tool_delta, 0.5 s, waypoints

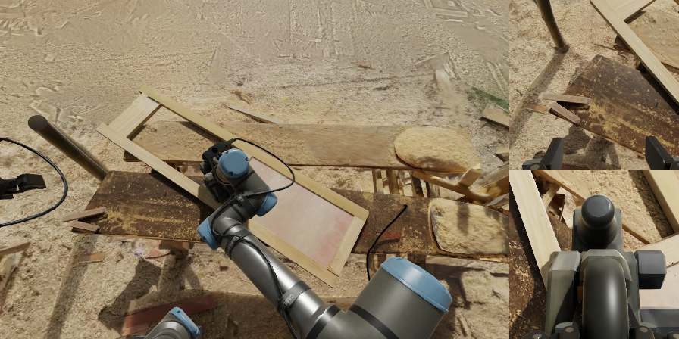R -116 880 382, -21 93 29, 82 0 57, 34. L -574 610 231, -13 93 35, 94 0 35, 74. Camera 1081, 0 90 43, 100 0 0

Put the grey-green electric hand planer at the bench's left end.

R584320546508501480467 L500500500500500500501
